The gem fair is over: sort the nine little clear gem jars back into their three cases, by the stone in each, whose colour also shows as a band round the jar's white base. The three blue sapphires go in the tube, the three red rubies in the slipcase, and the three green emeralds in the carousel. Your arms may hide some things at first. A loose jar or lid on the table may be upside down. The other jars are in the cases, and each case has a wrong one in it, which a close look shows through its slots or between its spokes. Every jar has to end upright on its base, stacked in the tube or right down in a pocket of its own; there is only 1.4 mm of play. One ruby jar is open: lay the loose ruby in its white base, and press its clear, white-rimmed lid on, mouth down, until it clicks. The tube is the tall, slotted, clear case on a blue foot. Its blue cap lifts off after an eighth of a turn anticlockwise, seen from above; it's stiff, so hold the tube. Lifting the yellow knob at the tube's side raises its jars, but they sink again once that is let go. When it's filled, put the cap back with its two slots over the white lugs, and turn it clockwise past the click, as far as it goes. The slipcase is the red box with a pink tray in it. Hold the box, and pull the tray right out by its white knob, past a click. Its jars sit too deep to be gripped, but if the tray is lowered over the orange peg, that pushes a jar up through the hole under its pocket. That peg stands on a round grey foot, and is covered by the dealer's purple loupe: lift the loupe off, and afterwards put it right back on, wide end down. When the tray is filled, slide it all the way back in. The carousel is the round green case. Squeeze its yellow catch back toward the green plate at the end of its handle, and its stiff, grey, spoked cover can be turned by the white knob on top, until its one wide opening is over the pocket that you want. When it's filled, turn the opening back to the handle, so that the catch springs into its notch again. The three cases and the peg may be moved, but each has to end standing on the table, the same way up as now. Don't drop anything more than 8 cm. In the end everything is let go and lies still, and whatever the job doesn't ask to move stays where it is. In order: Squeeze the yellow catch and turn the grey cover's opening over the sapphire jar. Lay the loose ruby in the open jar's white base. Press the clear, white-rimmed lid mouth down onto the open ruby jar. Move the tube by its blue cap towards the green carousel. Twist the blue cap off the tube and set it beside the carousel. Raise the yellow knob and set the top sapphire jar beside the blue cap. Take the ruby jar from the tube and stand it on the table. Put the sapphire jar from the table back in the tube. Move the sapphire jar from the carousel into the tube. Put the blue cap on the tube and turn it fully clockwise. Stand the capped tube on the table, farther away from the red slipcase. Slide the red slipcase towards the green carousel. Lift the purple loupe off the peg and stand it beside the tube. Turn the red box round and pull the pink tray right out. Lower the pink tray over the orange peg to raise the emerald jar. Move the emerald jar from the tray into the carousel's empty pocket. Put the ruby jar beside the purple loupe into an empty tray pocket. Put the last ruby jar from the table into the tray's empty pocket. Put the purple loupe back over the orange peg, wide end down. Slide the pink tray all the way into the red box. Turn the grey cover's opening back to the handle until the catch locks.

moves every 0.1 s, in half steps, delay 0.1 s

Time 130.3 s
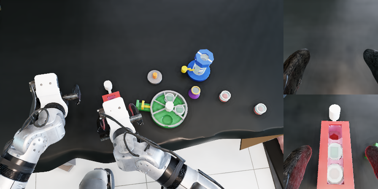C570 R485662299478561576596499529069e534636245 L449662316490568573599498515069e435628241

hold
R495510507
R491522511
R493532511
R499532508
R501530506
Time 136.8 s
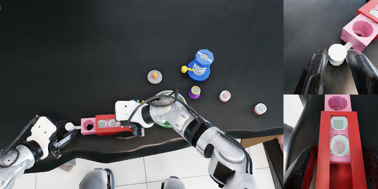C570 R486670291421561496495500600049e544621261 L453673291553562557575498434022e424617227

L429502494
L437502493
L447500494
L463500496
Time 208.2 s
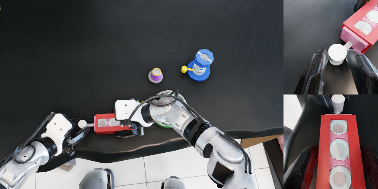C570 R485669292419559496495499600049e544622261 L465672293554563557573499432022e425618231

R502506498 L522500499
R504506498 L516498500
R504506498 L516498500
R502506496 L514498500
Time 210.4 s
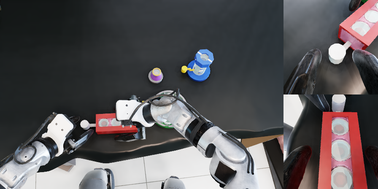C570 R488666292421562497495499600069e548619261 L464669292553564556572500431040e426619233

R601452518497512494471 L615466533482454504495
R636468528497516492484 L647490533471444507500
R634472529497514494500 L635510516463442514500
R639480532499514494500 L628520511460444519500
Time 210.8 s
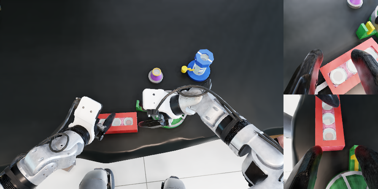C570 R510660296425567503504500600041e559613259 L487663301532569564592494460036e439627241

R647488537499516492500 L627520517462442521500
R596494525500512496500 L575518507474464517500
R546498513500506498500 L522516497486484514500
R513498505 L494506499497498508500
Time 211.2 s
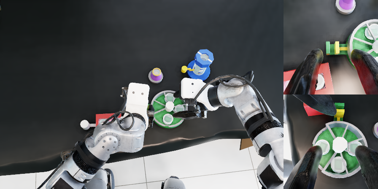C570 R527658301428569507510500600041e563611257 L502666304510582557599498486036e463635251

R508500503 L512496499
R504498504 L516492498
R504498504 L516492498
R504498502 L514494498
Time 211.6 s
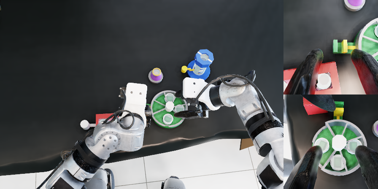C570 R527659301428569507510501599041e563611257 L502666304509582556599499486036e463635251

R504498502 L510494499
L506496499
L504498500
hold
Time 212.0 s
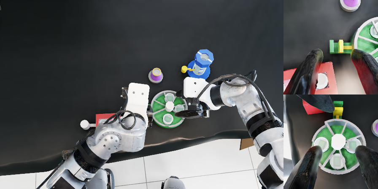C570 R528658301428569507510500599041e563610257 L503665303510582557599498485036e463635251

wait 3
L500514514502496500500
L501528528502494500500
L497532527502494502500
L496530517
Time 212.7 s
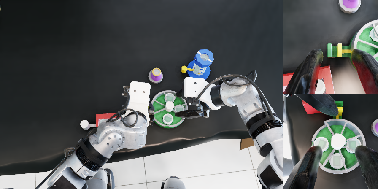C570 R528658301428569507510500599041e563610257 L504668306510582557599497486036e464635252

L497524508
L495522507
L496514504
L496506504
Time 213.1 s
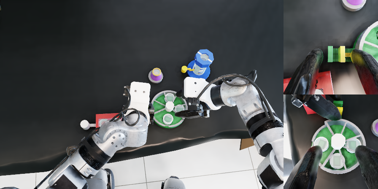C570 R528658301428569507510500599041e563610257 L504672307510582557599497487036e464634253

L494504503500498502465
L496502502500498500465
L496500502500498500480
L496500502500498500482
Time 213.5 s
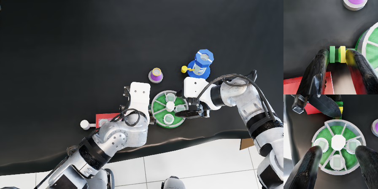C570 R528658301428569507510500599041e563610257 L504672307509582557599498487019e464634253

L496500502500498500482
L498500502500498500482
R480512504502502500500 L499500512500512500490
R463524508 L502500520500526500490
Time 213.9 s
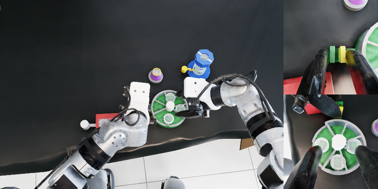C570 R527658301428569508510500599041e563611257 L503672308510582557599498486019e463633254

R468532506 L509502527500542500490
R486536500 L517502528498552500490
R502534498 L524502529498558500490
R500532496 L524502529498558500490
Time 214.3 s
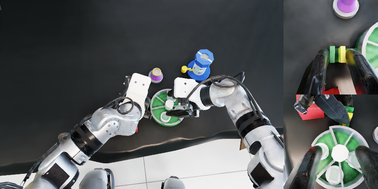C570 R522662302427568509511499599041e560613258 L505672313523581553593498462019e460629260

R500524496 L527504527498556500490
R502516496 L525502527500554500490
R504510496 L523502523500548500490
R501510494 L517502522500540500490
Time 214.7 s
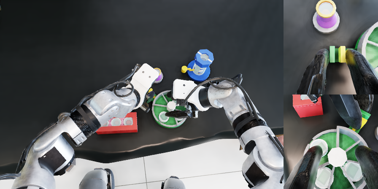C570 R522664303428568509512499599041e558614259 L510672317540582541574498433019e460622268

R499510494 L510502513500524500490
R499510494 L501502508500510500490
R499508494498500498460 L496502502
R500504496498502500460 L496502502
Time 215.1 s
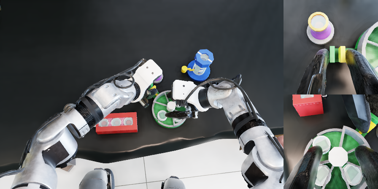C570 R522665302428569509511499599033e558615259 L512672319546581535563498423019e462618271

R500502498498502500475 L496500502
R500502500500502500479 L494502503
R500502500500500500479 L496502502
R500502500500500500479 L496500502
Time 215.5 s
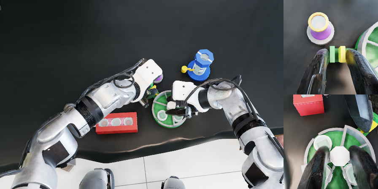C570 R522665302428569509512499599022e558615258 L512672320546581535563498422019e462618271

L496500500
L496500500
R500500500498514500490 L496500498500496500490
R500500500498528500490 L494500499500494500490
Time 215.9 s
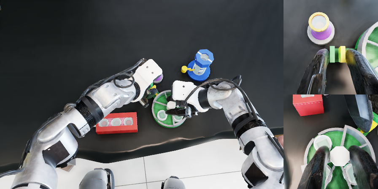C570 R522665302428569510513499599022e560615257 L512672320546582535563498423019e462618271

R500500500498540500490 L494500497500492500490
R502500500498548500490 L494500497500490500490
R502500500498554500490 L492500497500488500490
R502500502498558500490 L492500497500486498490
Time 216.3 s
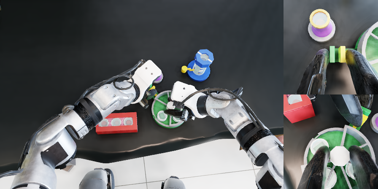C570 R522665302434569530540499592022e565615252 L511672319544582537567498425019e461619270

R502500500498562500490 L492500497500486498490
R502500500496564500490 L492500497500486500490
R502500498496564500490 L491500495500486500490
R502500496496562500490 L491500495500486500490
